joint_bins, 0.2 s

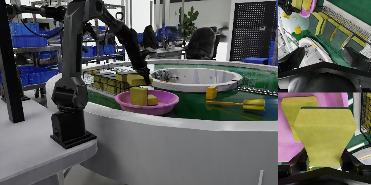R joints 17 104 -72 -9 36 46, 422 -186 112, 47 3 -88, 32 93 21, 50. L joints -5 87 -76 -38 59 -16, 358 162 254, 41 -56 -72, -23 70 -67, 84. Camera -315 -960 327, 65 72 -25, 74 -67 0

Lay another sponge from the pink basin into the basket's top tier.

125 120 118 191 147 128 107 120 128 130 100 129 86 253
